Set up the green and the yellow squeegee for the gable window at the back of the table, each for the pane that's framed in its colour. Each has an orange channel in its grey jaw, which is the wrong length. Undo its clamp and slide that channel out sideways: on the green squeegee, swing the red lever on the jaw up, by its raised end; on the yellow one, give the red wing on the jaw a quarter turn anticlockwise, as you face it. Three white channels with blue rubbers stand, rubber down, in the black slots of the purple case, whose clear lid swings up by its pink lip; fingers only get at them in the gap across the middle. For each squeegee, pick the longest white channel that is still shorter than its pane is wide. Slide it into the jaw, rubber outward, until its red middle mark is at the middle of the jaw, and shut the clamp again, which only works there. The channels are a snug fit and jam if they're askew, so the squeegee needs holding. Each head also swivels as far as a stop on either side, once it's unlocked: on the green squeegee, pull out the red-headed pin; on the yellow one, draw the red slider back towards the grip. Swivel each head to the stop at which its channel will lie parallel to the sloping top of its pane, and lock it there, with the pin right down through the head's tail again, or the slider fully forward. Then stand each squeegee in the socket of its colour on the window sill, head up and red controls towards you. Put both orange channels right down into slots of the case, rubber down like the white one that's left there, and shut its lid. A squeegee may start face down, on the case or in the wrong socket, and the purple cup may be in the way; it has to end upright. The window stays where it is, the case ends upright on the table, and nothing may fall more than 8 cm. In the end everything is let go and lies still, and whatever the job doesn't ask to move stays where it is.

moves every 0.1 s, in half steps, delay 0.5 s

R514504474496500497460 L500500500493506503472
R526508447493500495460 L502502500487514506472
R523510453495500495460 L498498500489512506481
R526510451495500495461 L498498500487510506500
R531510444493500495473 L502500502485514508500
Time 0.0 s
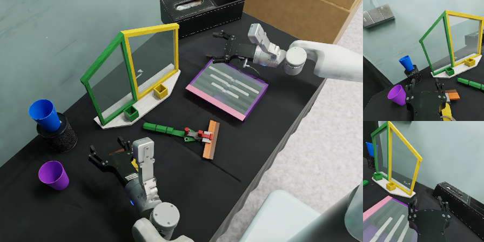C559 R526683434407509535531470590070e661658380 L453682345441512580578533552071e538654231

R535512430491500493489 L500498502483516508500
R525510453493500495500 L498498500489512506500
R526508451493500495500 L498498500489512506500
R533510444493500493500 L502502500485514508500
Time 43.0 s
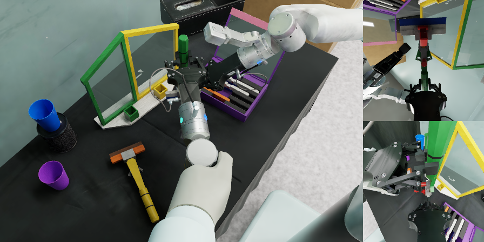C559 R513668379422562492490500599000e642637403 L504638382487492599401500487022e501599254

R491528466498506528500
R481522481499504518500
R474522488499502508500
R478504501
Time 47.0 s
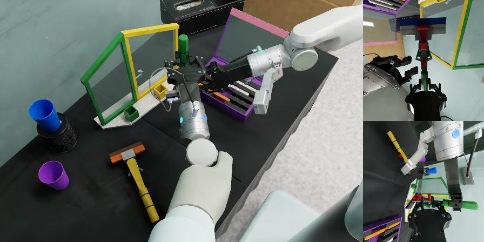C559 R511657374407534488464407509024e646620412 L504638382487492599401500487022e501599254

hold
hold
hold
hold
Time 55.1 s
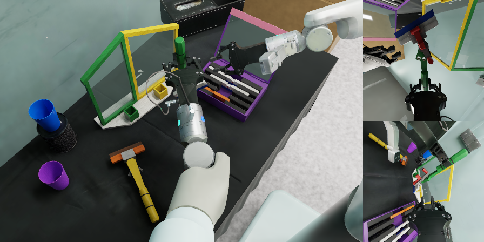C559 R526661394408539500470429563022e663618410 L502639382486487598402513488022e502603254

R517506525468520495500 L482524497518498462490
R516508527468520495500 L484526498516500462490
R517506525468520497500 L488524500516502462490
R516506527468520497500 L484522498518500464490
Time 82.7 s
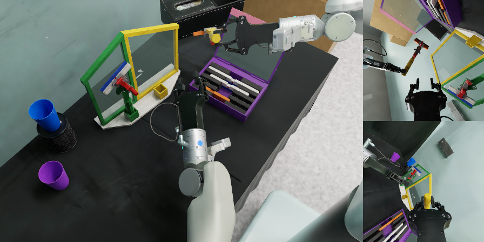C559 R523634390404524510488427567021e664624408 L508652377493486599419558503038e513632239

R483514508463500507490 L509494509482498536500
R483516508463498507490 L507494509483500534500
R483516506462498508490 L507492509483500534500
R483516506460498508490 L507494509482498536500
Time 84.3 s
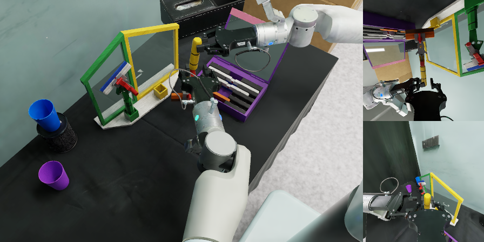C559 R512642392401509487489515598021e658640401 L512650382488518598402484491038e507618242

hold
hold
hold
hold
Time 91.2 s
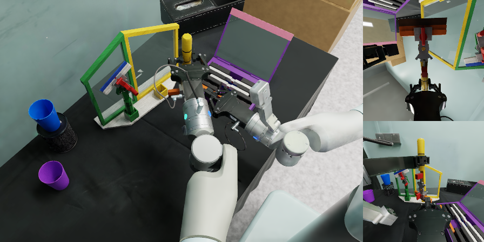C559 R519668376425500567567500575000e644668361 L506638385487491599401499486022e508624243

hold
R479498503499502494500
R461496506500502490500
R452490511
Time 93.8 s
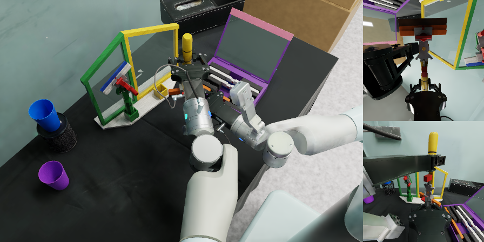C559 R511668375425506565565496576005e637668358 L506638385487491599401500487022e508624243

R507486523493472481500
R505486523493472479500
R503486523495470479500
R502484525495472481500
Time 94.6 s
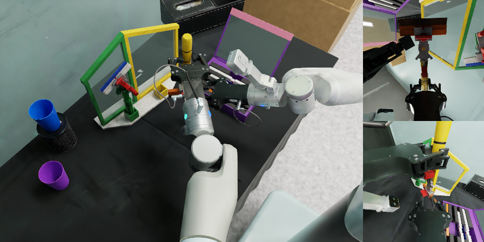C559 R514670377413541525524493597026e647660379 L506638385487491599401500486022e508624243

R500488528494476483500
R498490524498480486500
R500494516499490492500
R498492512e497478518
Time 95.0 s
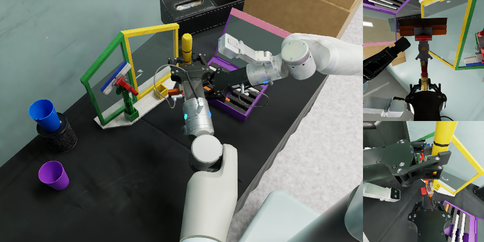C559 R515670379418557502501498600026e646652390 L506638385487491599401500486022e508624243

Re500488510
R499498506
R499498504
R500496502
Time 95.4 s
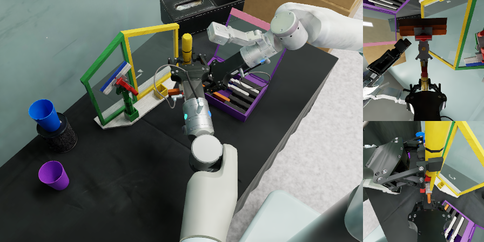C559 R515669383425565489487502599026e643644399 L506638385487491599401500486022e508624243

R500496500
R500498500
hold
hold
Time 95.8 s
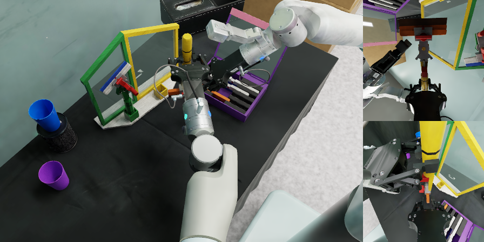C559 R516669383425565489487502599026e643642400 L506638385487491599401500486022e508624243

hold
R494508499502500500500
R488520500504498501500
R486526500
R490526499
R494516497500500500482
R499508496500500498482e497494506
R498504498500500498489e497492506
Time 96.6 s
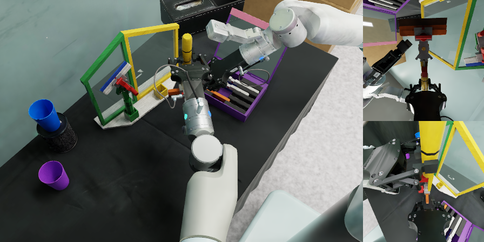C559 R514670383425565490487500599026e642642400 L506638385487491599401500486022e508624243

hold
hold
hold
R508500501
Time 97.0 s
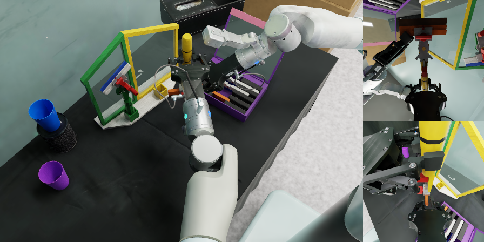C559 R513674383425565490486500599009e641642400 L506638385487491599401500486022e508624243

R516498502500500498500
R522498503
R522500503501500496500
R532502505
R540500506e540480514
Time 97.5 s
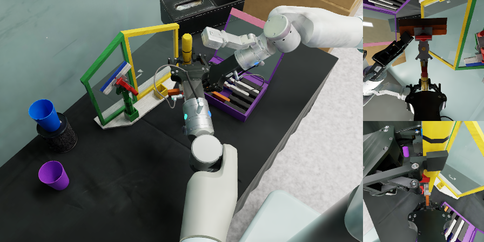C559 R513673383425565490486500599009e642641401 L506638385487491599401500487022e508624243

R545502507e546476515
R547502507
R549502507500500500491
R553502508500500500491
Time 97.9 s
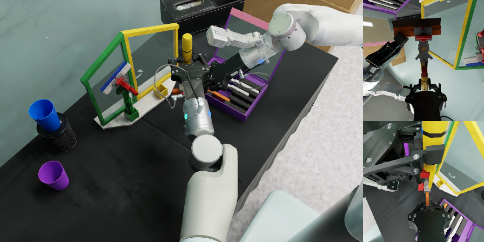C559 R518673383426567490486500599009e646640402 L506638385487491599401500487022e508624243

R553504510500502498492
R551504508500504498492
R538514514500516500492
R525524520498528500492
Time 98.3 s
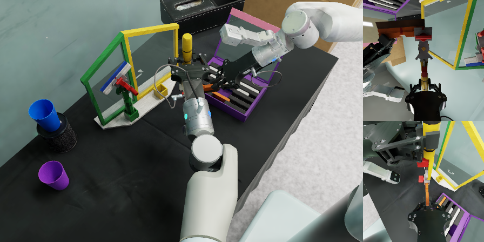C559 R527673385426566490486500599009e654636404 L506638385487491599401500487022e508624243

R514534516496532497492
R506532515498534500492
R502532512498534500492
R502534510496534499492
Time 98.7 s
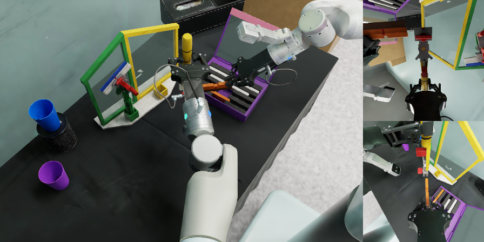C559 R536673388425566495492499600009e663634403 L506638385487491599401500487022e508624243

R500532512496534501492
R500532514496532501492
R501522504496520499492
R500518502496516499492
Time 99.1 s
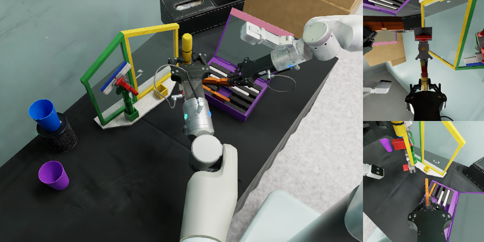C559 R538679394427567514518499598009e665640398 L506638385487491599401500487022e508624243

R500518510498520500492
R501520506498518500492
R499516504498514500492
R500510500498508500492
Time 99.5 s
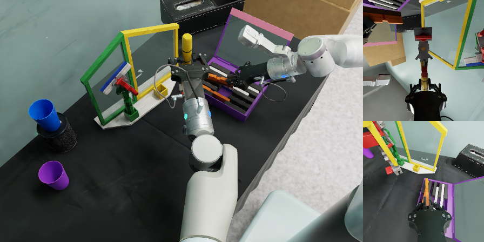C559 R538684398431566529538500592009e662648393 L506638385487491599401500487022e508624243

R500510502500508500492
R501512506500512500492
R499514504498514500492
R500512500498510500492
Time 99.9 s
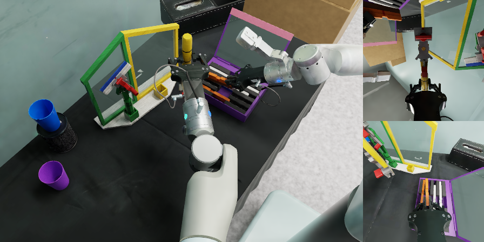C559 R538687400435566537550501587009e660652389 L506638385487491599401500487022e508624243

R498506498
R500504498
hold
hold
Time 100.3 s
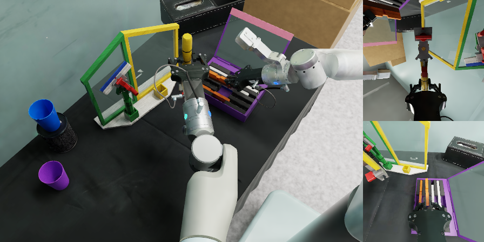C559 R538689402438566542557501582009e658654387 L506638385487491599401500487022e508624243

hold
hold
hold
R499518496
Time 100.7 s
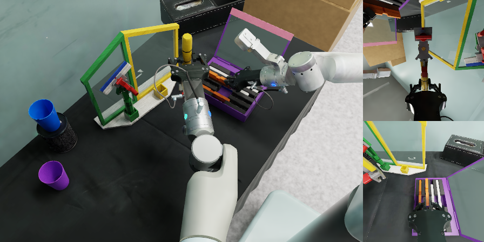C559 R538689402439566543558501581009e657655386 L506638385487491599401500487022e508624243

R499532496
R501528496
R500522498
R500522498
R501526496
R500518498
R500514498
R498514498
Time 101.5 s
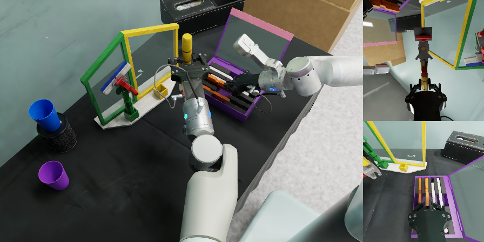C559 R538694402439566543559501581009e658655385 L506638385487491599401500487022e508624243

R500512498
R500512498
R500514498
R500512498
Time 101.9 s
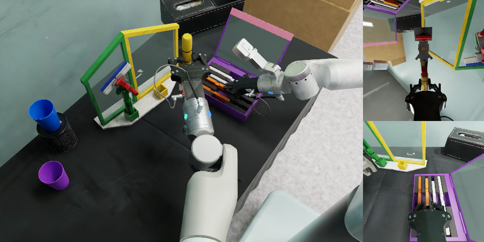C559 R538698402439566543559501581009e658656385 L506638385487491599401500487022e508624243

R500506498
hold
hold
hold
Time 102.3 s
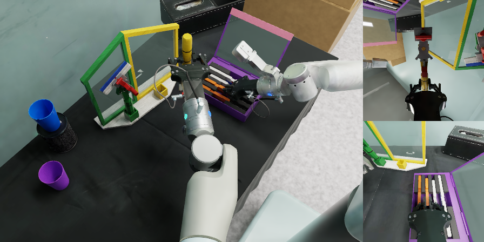C559 R538701402439566543558501581009e658656385 L506638385487491599401500487022e508624243

R498502498498500498514
R498502498498500498511
R498498502500500500508
R499496504
hold
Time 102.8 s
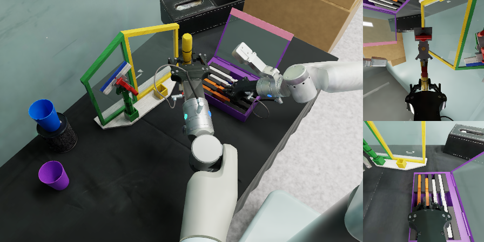C559 R538701402439566543558501581009e658656384 L506638385487491599401500487022e508624243

hold
R500484502
R500472500
R500470502
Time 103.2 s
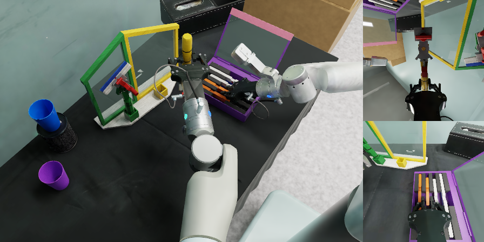C559 R538701401439567543558501581019e658656384 L506638385487491599401500487022e508624243

R501474504
R510484514
R515490520
R519500523502500500500
R519504521
R512506512
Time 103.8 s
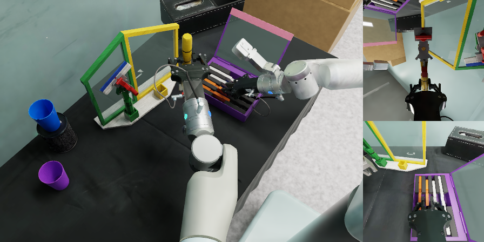C559 R538697402439567542558501581019e658655385 L506638385487491599401500487022e508624243

R505512505
R504518501500500502500
R506520501
R506520501
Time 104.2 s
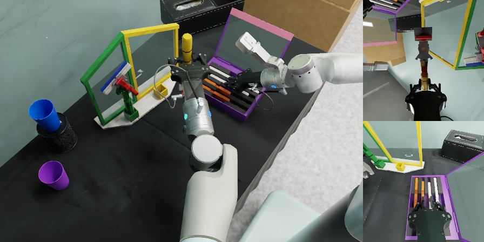C559 R541695406439566543558501581019e661654387 L506638385487491599401500487022e508624243

R502520498
R502520498
R503520496
R501514496500500500481
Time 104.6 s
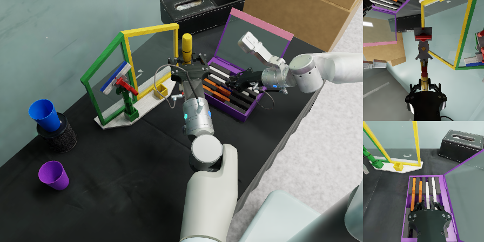C559 R541697407438566543559501581019e662653387 L506638385487491599401500487022e508624243

R501508496500500500481
R501504496498500500491
R501504496498500498492
R501504496498500498492
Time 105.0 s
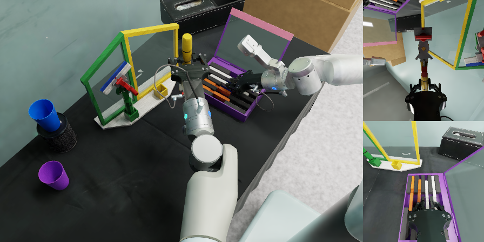C559 R542700408438565544559501581019e662653387 L506638385487491599401500487022e508624243

R501504496500500500492
R500504498
R502504498
R502504498
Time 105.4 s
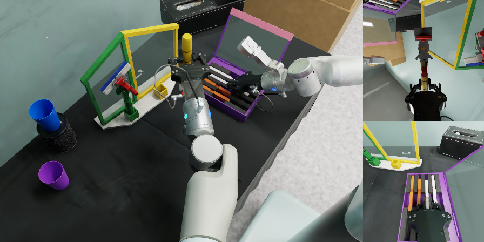C559 R542701408439566544559501581009e662653387 L506638385487491599401500487022e508624243

R502502498
R502502498
hold
hold
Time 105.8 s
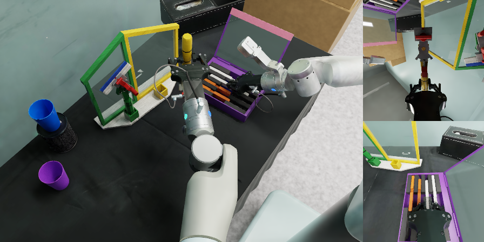C559 R542701407438565544559501581009e662653386 L506638385487491599401500487022e508624243

hold
R500478498
R500456498
R496432501
R491418505
R488424498503488505492
R486434488503478505492
R485448482504472503492
R481456477504466503492
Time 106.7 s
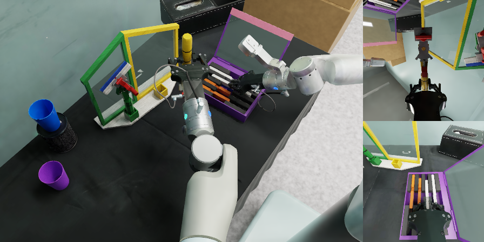C559 R543696406440567543559501581009e663652387 L506638385487491599401500486022e508624243

R483462477504464503492
R485464478506464503492
R483464475506464503492
R483466475504466503492
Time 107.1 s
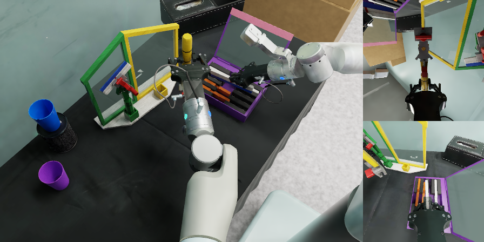C559 R541686402434567533546502589009e664648391 L506638385487491599401500486022e508624243

R483464477504466503492
R485468482504468503492
R487474494506480503492
R486478498506486503492
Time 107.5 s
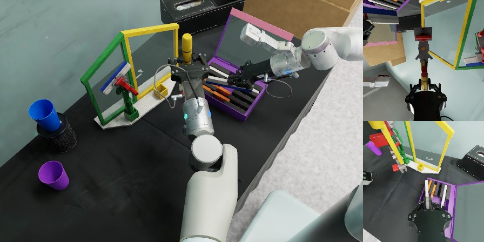C559 R538681394427567514520502598009e665641397 L506638385487491599401500486022e508624243

R485480492504484503492
R484480496504486503492
R488482498504490501492
R490484500502494502492
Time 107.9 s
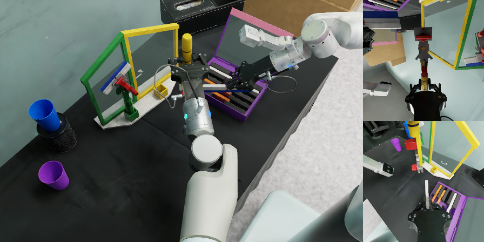C559 R536677388425566498498502600009e664636401 L506638385487491599401500486022e508624243

R486486502
R481490503
R478488501
R482488501504498503492
